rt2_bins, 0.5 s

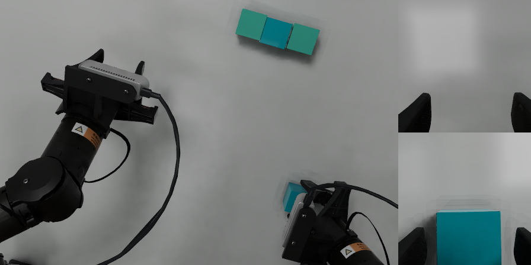R 265 -190 246, 59 42 -69, 77 -5 64, 63. L 368 143 406, 95 -2 -32, -4 -100 -7, 58. Camera 118 -44 930, 32 8 -95, 24 -97 0

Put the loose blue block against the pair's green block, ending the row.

0 129 129 125 128 129 128 197 128 128 128 128 128 128 108
